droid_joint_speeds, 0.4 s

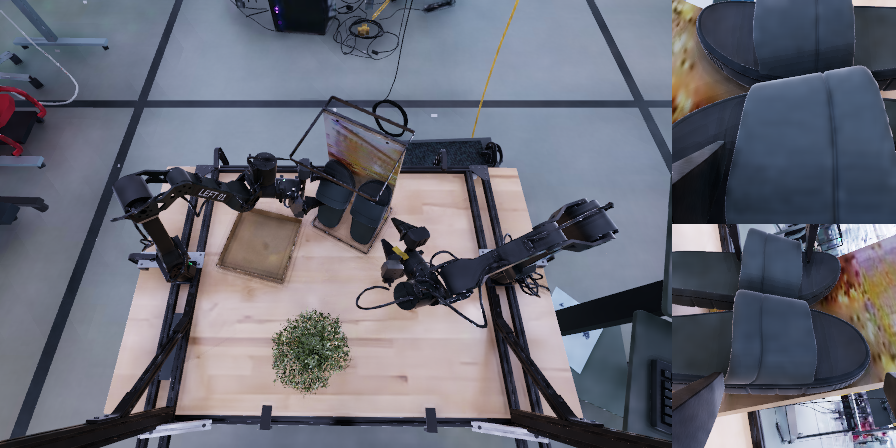R joints 20 89 45 -6 77 -23, 60 -120 193, 87 46 -17, 29 -20 94, 79. L joints 38 103 42 45 32 79, 201 39 156, 7 -97 -22, -35 18 -92, 80. Camera -251 4 931, 41 1 -91, 1 -100 -1

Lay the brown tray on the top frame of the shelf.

[0.00, 0.00, 0.00, 0.00, 0.00, 0.00, 0.01, 0.08, -0.15, -0.14, -0.02, 0.07, 0.02, 0.00]
